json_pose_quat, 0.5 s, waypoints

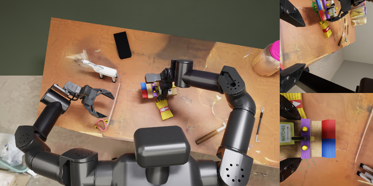R 460 -59 45, -4 25 -97, 99 13 -1, 92. L 331 192 129, -30 -81 -50, -94 35 0, 99. Camera 13 58 1315, 32 -1 -95, -1 -100 1
{"right": {"position": [0.460, -0.059, 0.045], "rotation": [0.099, -0.654, -0.746, -0.079], "gripper": 0.092}, "left": {"position": [0.331, 0.192, 0.129], "rotation": [0.409, 0.495, -0.712, 0.284], "gripper": 0.099}}

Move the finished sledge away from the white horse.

{"right": {"position": [0.498, -0.098, 0.043], "rotation": [0.102, -0.603, -0.788, -0.075], "gripper": 0.050}, "left": {"gripper": 0.100}}
